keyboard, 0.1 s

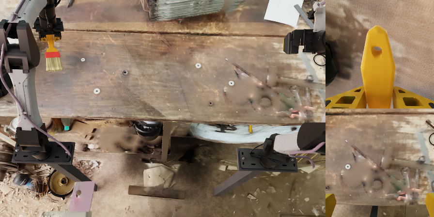R 441 699 514, 0 88 48, 100 0 0, 94. L -431 939 711, -24 97 -5, 94 24 25, 24. Camera 1011, 2 92 40, 100 -2 0

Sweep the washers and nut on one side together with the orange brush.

L> a2 r1 s2 i2 q4 j1 x24
